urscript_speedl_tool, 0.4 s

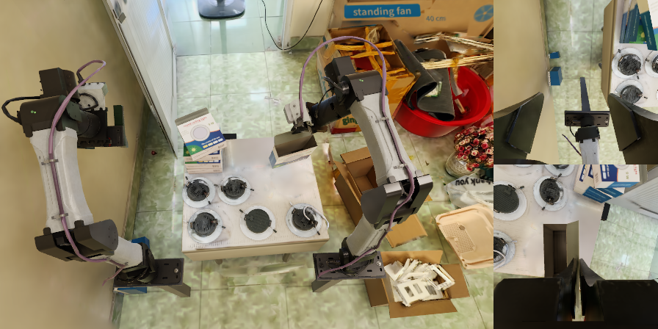R 117 682 484, -75 66 1, -28 -34 90, 4. L -384 656 433, -2 87 49, 100 0 3, 87. Camera 962, -2 87 49, 100 2 0

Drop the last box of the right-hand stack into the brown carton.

speedl(in_tool([0.000, 0.000, -0.001, 0.00, -0.01, 0.00]), a=5) # right
rq_move(251) # right
speedl(in_tool([0.000, 0.000, 0.000, 0.00, 0.00, 0.00]), a=5) # left
rq_move(0) # left
